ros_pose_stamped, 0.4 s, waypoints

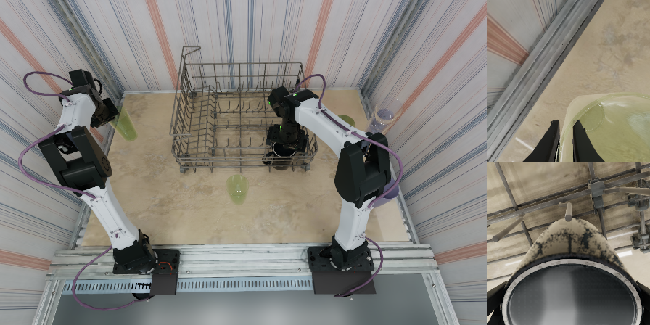R 352 -147 122, 7 -1 -100, -28 -96 -1, 83. L 494 506 132, 42 25 -87, 57 -82 4, 10. Camera -112 -5 845, 49 0 -87, -1 -100 -1
right_pose: {position: {x: 0.3523, y: -0.1475, z: 0.1224}, orientation: {x: -0.990, y: 0.140, z: -0.036, w: 0.001}}
right_gripper: {position: 0.0831}
left_pose: {position: {x: 0.4940, y: 0.5061, z: 0.1318}, orientation: {x: -0.921, y: -0.295, z: -0.246, w: 0.056}}
left_gripper: {position: 0.0100}

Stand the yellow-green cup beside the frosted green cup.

right_pose: {position: {x: 0.3536, y: -0.1464, z: 0.1176}, orientation: {x: -0.990, y: 0.136, z: -0.033, w: 0.005}}
right_gripper: {position: 0.0424}
left_pose: {position: {x: 0.4509, y: 0.4705, z: 0.1682}, orientation: {x: -0.951, y: -0.206, z: -0.230, w: 0.027}}
left_gripper: {position: 0.0000}
